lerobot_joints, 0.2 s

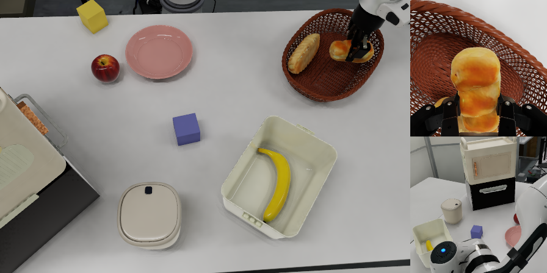R joints 23 25 29 -97 -16 120 -27, 445 493 94, 3 0 -100, 100 -9 3, 46. Camera 1068 88 858, -42 1 -91, -2 100 2
{"j1.pos": 23.2, "j2.pos": 24.7, "j3.pos": 29.4, "j4.pos": -97.3, "j5.pos": -16.1, "j6.pos": 120.2, "j7.pos": -26.7, "grip.pos": 52}

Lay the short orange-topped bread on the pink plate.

{"j1.pos": 22.5, "j2.pos": 23.8, "j3.pos": 30.2, "j4.pos": -96.1, "j5.pos": -14.0, "j6.pos": 116.6, "j7.pos": -28.5, "grip.pos": 5}
